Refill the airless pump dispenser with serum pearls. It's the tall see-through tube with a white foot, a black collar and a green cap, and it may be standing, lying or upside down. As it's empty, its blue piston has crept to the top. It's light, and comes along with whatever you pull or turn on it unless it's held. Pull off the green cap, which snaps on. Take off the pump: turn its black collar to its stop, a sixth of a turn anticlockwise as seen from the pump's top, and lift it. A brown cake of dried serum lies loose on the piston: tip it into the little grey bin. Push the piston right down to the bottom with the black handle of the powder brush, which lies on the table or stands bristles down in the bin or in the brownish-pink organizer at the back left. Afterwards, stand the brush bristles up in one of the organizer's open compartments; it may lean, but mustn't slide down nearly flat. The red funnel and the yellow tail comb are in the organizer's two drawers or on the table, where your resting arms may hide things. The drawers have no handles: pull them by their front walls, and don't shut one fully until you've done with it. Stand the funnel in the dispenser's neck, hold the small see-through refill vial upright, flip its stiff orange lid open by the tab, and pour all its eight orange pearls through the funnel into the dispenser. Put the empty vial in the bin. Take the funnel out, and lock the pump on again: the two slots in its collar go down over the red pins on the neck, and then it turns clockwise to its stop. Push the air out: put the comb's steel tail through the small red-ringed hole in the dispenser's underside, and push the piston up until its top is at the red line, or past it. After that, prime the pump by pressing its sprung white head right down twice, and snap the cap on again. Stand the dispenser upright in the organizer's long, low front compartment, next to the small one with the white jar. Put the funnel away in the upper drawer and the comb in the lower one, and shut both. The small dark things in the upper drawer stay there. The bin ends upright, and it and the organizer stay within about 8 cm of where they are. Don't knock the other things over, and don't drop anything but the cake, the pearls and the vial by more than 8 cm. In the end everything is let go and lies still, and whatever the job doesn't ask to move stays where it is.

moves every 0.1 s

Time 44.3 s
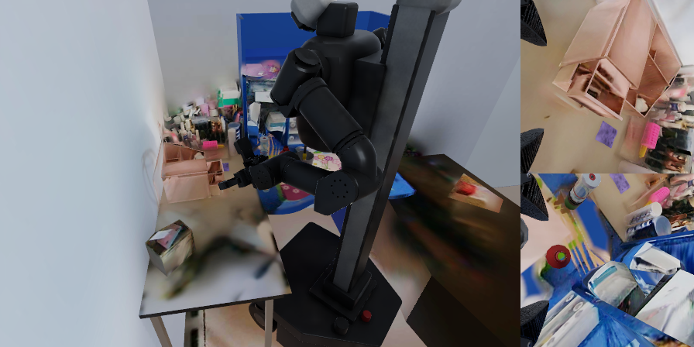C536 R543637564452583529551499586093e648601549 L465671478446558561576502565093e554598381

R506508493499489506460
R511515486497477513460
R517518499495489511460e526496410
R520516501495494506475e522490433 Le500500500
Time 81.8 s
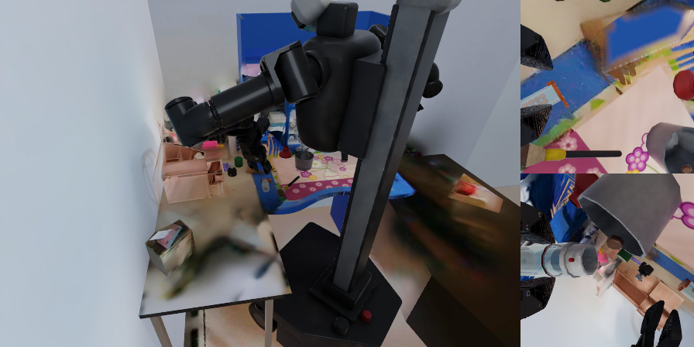C536 R542663553401512510484428432038e661592528 L503681505524589538587498451040e452585419

R496497498522498501490 L559508457514510493500
R497497500517499501490 L556513458512508494500e520507452
R498498502509500501490 L539520467505504496500e517511472
R498498503 L525523476499501497500
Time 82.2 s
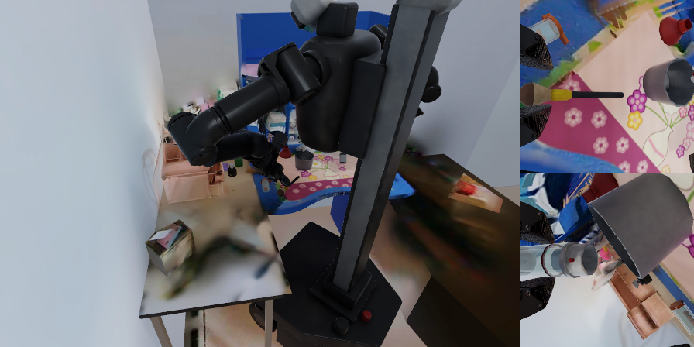C536 R542663552401509511486442419038e659595524 L520686493533581548582501443040e458587404

R498498502 L508514492
R498498502 L504505496
R498498502
R498497502
R499497501
R499498501
R499498501
R499498501
R499498501
R499498501
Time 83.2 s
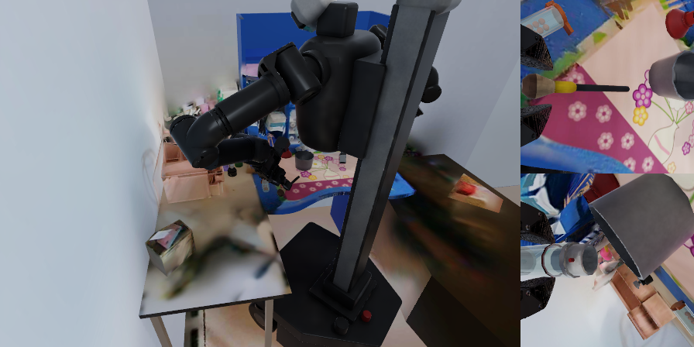C536 R541663552401509511486443419038e659595524 L522689491533581548582500443040e459589404

R499498501
R499499501
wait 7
L504507508
L509514515501500499500
L509516515
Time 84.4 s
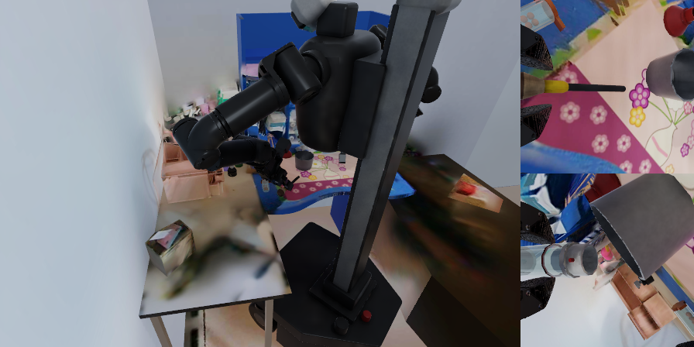C536 R541663553401508511486443419038e659595524 L524692495534581548582500442040e459592407

L505516510
L502509505500499500460
L500503502500499500460
L499500501499500500469
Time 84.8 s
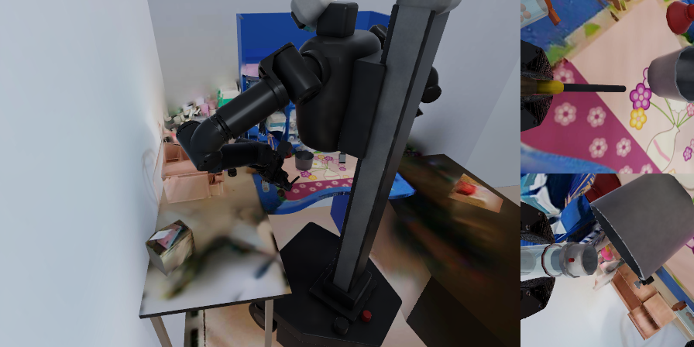C536 R541663553401508511486443419038e659595524 L526695496534581548582500443017e460595410

L499500501500500500484
L499500501500500501484
L499500500500500500484
hold
